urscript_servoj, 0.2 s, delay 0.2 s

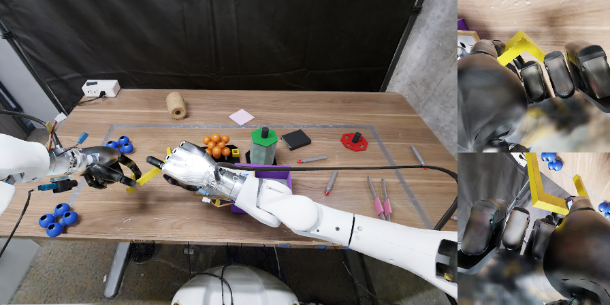R joints -32 -37 -71 -108 -76 -3 -19, 414 202 157, 47 64 -61, -30 -53 -79, 30, tips -22 -141 240, -21 -183 242, -3 -138 146, 20 -138 142, 36 -148 131. L joints 81 41 -18 -129 14 29 -54, 394 264 129, -20 -66 -73, 82 29 -49, 16, tips -27 154 226, -28 178 227, -6 148 137, 11 154 131, 27 162 117. Camera 30 23 631, 68 1 -73, 1 -100 -1
servoj([-0.5617, -0.6383, -1.2326, -1.8806, -1.3312, -0.0588, -0.3294]) # right
rq_move(175) # right
set_thumb([-0.022, -0.141, 0.240]) # right
set_index([-0.021, -0.183, 0.242]) # right
set_middle([-0.003, -0.138, 0.146]) # right
set_ring([0.020, -0.138, 0.142]) # right
set_little([0.036, -0.148, 0.131]) # right
servoj([1.4064, 0.7127, -0.3193, -2.2593, 0.2491, 0.5074, -0.9495]) # left
rq_move(214) # left
set_thumb([-0.027, 0.154, 0.226]) # left
set_index([-0.028, 0.178, 0.227]) # left
set_middle([-0.006, 0.148, 0.137]) # left
set_ring([0.011, 0.154, 0.131]) # left
set_little([0.027, 0.162, 0.117]) # left

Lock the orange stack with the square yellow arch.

servoj([-0.5471, -0.5937, -1.2419, -1.8144, -1.3360, -0.0517, -0.3498]) # right
rq_move(178) # right
rq_move(254) # left
set_ring([0.011, 0.154, 0.130]) # left
